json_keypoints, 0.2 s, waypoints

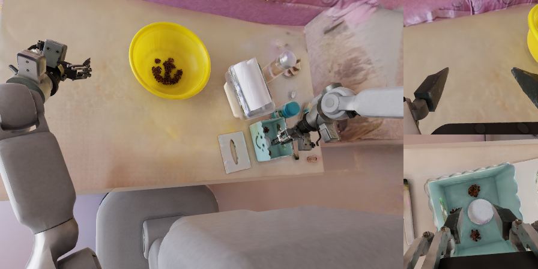R 256 -409 84, -25 4 -97, -6 100 6, 46. L 532 321 133, 77 -25 -59, -31 -95 1, 88. Camera 151 200 850, 17 -34 -92, -7 -94 33
{"right": {"points": [286.4, -413.4, 200.2, 257.9, -441.6, 82.4, 253.8, -376.0, 86.1]}, "left": {"points": [440.2, 350.9, 203.9, 515.4, 269.3, 133.1, 548.6, 372.3, 132.4]}}

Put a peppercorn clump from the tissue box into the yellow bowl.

{"right": {"points": [285.3, -413.2, 190.1, 253.2, -439.7, 73.5, 247.9, -379.0, 77.2]}}
